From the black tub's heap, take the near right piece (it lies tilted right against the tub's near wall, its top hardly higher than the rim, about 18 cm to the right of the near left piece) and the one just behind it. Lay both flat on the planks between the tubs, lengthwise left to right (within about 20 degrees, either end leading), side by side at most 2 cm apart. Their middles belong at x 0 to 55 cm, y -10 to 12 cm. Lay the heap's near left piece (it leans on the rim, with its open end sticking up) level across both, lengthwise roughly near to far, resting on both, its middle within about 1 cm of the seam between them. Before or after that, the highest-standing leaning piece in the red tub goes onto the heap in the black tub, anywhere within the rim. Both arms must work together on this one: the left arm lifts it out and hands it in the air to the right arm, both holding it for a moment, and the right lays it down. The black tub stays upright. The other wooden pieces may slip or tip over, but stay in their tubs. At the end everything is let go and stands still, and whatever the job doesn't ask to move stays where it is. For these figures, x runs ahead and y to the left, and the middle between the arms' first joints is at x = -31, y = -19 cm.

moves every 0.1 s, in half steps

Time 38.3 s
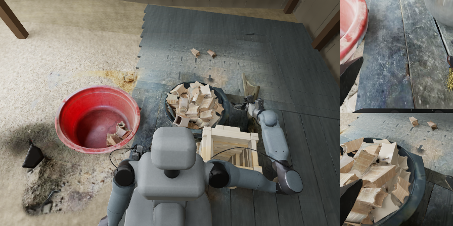C560 R624772435474555579594498533102e645732287 L455847379515555582598501481102e429775233

R490516505496490494500
R479534511491478487500
R469558518485466479494
R465574522478458475494
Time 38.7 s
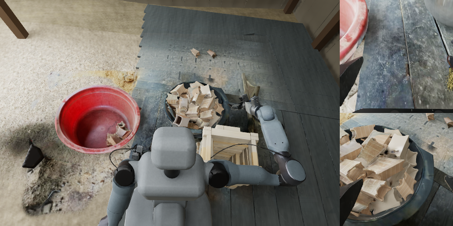C560 R619777438467561572588492547101e646724294 L455847379515555582598501481102e429775233

R465582524476456471492
R469584524478456469495
R467584522478454469493
R469582522478456471495
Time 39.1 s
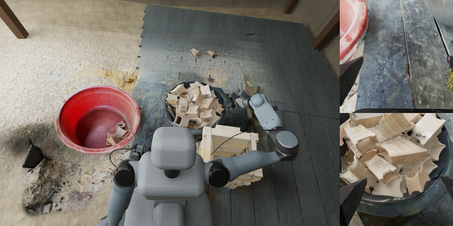C560 R608795443460580545560486579091e638704325 L455847379515555582598501481102e429775233

R471582524478456471495
R471582522478456471500
R473582522478456471495
R477582519480456471500
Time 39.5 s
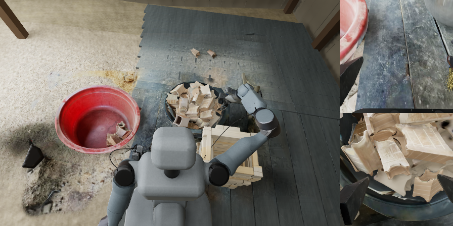C560 R600811447467592518527491596086e623702352 L455847379515555582598501481102e429775233

R485582513482458473500
R492578504482460475500
R500560502487472481500
R502540504491482487500
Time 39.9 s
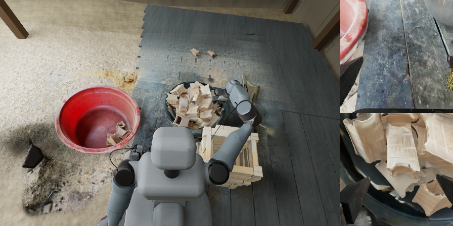C560 R597824447479598501501499600085e609708368 L455847379515555582598501481102e429775233

R506518502496492492500
R504506502
R506500502
R504502500
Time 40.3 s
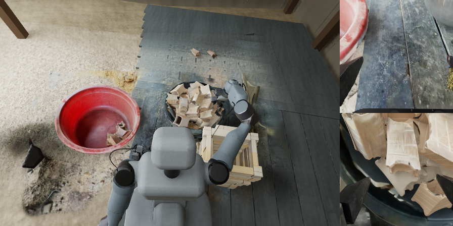C560 R598826448481598499499500600085e606710370 L455847379515555582598501481102e429775233

hold
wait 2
R500526500
R498548502
R494568502496500500500
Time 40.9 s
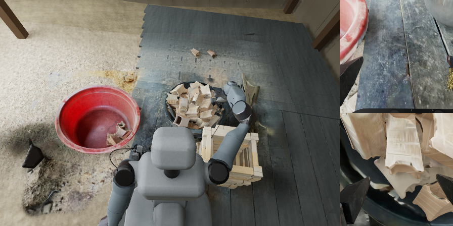C560 R598832448481598499499501600085e605715371 L455847379515555582598501481102e429775233

R492572504
R490570503
R490566501
R488550503
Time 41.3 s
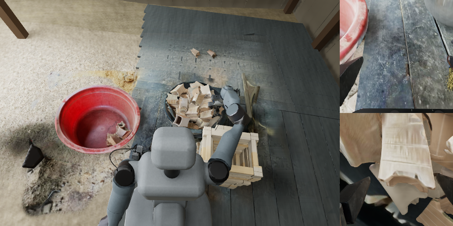C560 R596846448481598497499503600085e601725374 L455847379515555582598501481102e429775233

R492540500
R496520504500500502460
R498508502500500502460
R498500504502500500461
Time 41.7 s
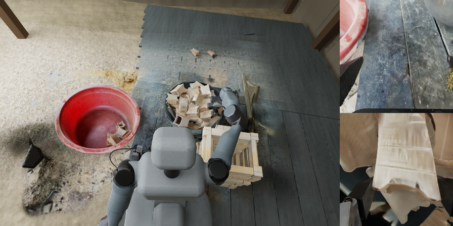C560 R595850448481598498499502600068e599729375 L455847379515555582598501481102e429775233

R498500498500500500469
R498500498500500500469
R498500500500500500469
hold
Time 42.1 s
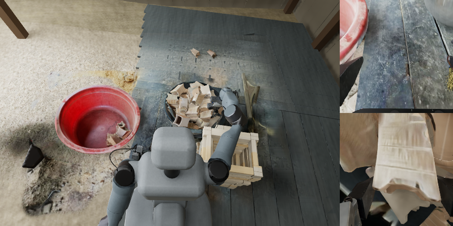C560 R595850448481598498499502600068e599729375 L455847379515555582598501481102e429775233

R504474500 L504490508498506502500
R508448502 L509478513496514502500
R514416503 L512454529494524504500
R516400505 L514444539493530508500
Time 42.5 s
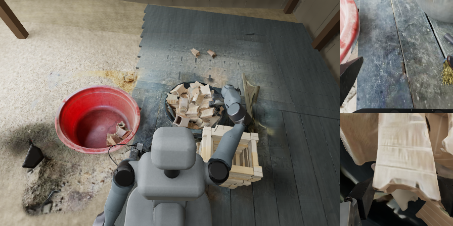C560 R597839448481598497498503600068e602720373 L457843382524560576595502469102e420776239

R508388504500500502490 L519430549495534510500
R498386500500500504490 L521428549493538508500e392512599
R465388490501502510490 L519426549493538508500e385502615
R439390478499502514490 L517428551495538510500
